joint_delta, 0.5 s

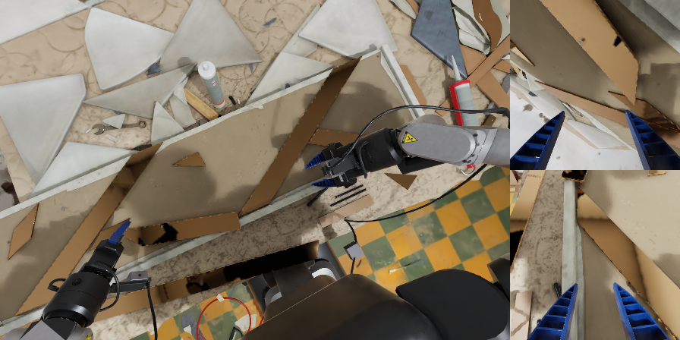R joints -40 -103 63 -120 44 -37 5, 272 -219 131, 10 65 -76, 99 -16 -1, 47. L joints 13 107 -1 -122 -98 -30 23, 393 343 161, 50 -20 -84, -40 81 -43, 79. Camera 313 -40 795, 9 -5 -100, -49 -87 0

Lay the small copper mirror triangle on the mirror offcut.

R409719443629663421744516 L731322824532544216521501
